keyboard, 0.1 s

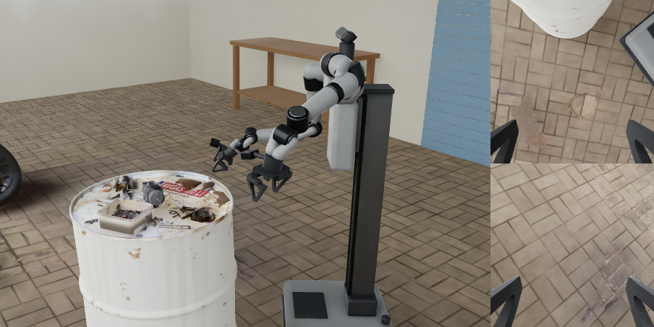R -145 881 2388, -71 68 19, 4 -24 97, 89. L 61 625 1452, -18 97 17, 67 -1 74, 89. Base. Camera 794, 0 34 94, 100 0 0

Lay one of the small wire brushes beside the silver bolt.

R> x1 B 5 -1 -0.3
